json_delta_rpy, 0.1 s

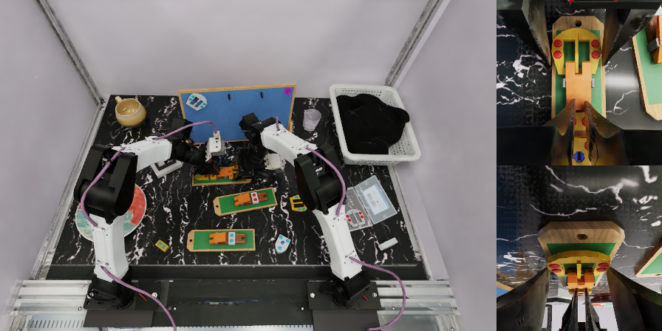R 400 -1 27, -1 25 -97, -100 -8 -1, 59. L 392 65 43, 4 -81 -58, -100 -6 1, 7. Camera -124 -21 889, 54 -2 -84, 0 -100 2

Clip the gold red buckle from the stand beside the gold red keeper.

{"right": {"position": {"x": 0.3, "y": -0.3, "z": -0.3}, "grip": 0.58}, "left": {"position": {"x": 0.0, "y": -0.4, "z": -0.2}, "grip": 0.08}}
